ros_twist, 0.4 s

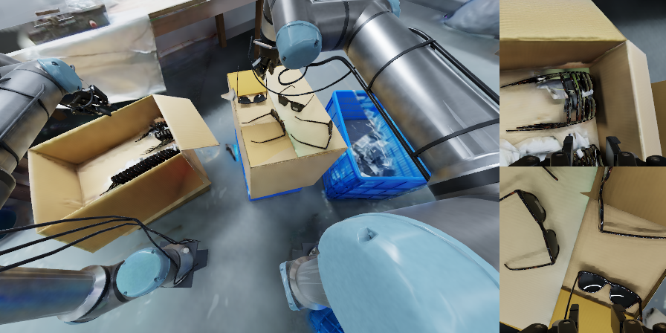R 627 -57 758, 40 4 -91, -52 83 -19, 34. L 550 568 653, 34 -32 -89, 35 -83 43, 34. Camera 69 -3 1108, 45 1 -89, 1 -100 0

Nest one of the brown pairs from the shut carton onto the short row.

right_twist: {linear: {x: 0.071, y: 0.011, z: -0.035}, angular: {x: 0.20, y: -0.01, z: -0.48}}
right_gripper: {position: 0.034}
left_twist: {linear: {x: 0.000, y: 0.000, z: 0.000}, angular: {x: 0.00, y: 0.00, z: 0.00}}
left_gripper: {position: 0.034}
